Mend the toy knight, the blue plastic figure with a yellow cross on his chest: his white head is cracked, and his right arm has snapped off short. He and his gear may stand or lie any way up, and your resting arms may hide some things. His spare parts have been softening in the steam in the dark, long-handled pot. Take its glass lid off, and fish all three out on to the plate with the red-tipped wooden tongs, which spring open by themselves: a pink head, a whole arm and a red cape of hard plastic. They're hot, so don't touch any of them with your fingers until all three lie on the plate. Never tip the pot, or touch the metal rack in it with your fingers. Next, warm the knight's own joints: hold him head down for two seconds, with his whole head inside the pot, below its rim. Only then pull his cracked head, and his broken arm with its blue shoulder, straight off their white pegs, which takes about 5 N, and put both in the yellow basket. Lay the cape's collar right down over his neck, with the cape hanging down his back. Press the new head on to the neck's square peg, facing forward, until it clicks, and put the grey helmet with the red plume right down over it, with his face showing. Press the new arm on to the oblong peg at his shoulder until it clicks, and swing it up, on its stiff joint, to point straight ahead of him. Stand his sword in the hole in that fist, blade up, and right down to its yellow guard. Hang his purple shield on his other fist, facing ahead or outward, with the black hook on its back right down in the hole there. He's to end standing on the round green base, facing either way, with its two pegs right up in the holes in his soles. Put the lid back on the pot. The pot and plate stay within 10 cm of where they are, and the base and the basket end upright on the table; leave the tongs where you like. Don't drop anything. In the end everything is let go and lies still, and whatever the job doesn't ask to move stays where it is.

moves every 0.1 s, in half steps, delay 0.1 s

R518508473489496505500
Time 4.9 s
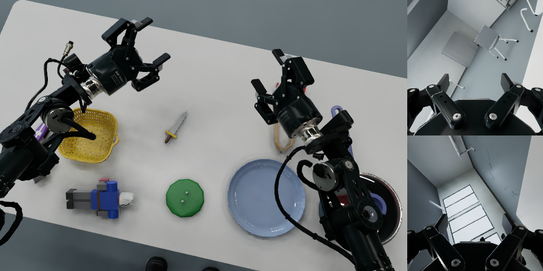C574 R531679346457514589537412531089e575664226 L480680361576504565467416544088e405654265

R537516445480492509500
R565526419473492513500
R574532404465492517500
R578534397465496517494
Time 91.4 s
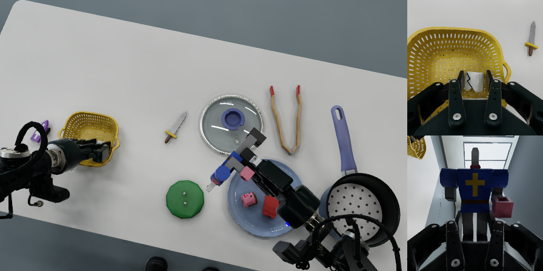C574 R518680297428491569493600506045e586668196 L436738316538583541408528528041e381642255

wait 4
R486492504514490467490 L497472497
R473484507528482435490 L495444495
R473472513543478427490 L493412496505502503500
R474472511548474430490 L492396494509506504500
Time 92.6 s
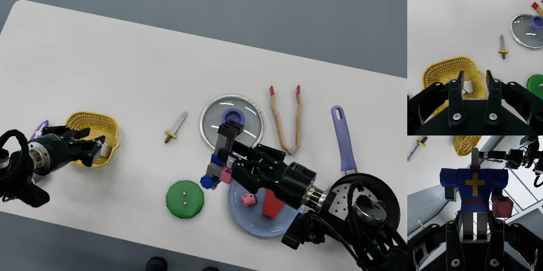C574 R510676298417523551552562558045e593656210 L440710314543576550418510556041e372626249

R480480509563470448490 L540408494555560519500
R479478508564466452490 L538412496555560519500
R478482504564464454490 L538418496555558519500
R481482507566464454490 L539422498555558519500
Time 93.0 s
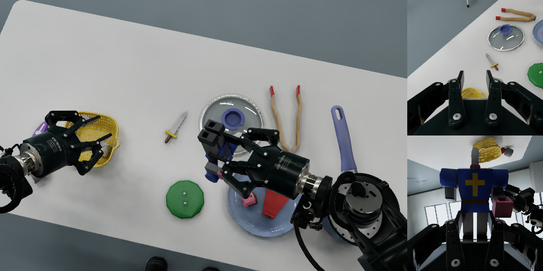C574 R505673299416533543548508587045e594649218 L449691313557561555452471582041e369619245

R482484503564462454490e501446537 L540428496555560519500
R482482501563460457490e501440537 L541430498555560521500
R486482502565458456490 L542434501555558521500
R486482502563458457490 L545436505557558518500
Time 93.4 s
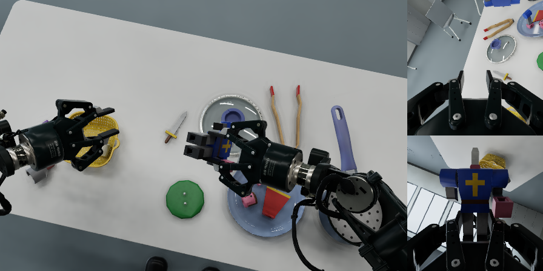C574 R502671299417542536516455588045e593639225 L458677312573549548495434575041e369615244

R485486500561456455490 L551436505556558516500
R483486498558454454490e486434535 L557440504555560519500
R487486499556454452490e483424536 L563440502557560518500
R495480503557452448490 L569440503556560516500
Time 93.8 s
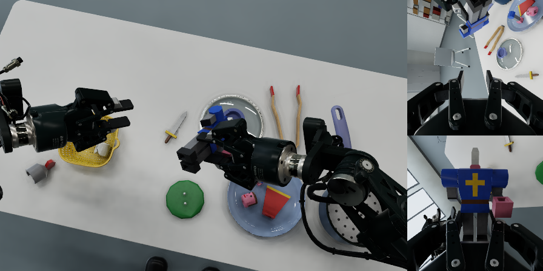C574 R499670298423556530470426560045e591630231 L468666313584544531532413537041e372615249

R498478507552452447490 L575442503556560516500
R500480506547452444490 L582442503557560518500
R506476509542452439490e454410531 L577448500547552514500
R509470512537452436490e445400527 L570454500540544510500
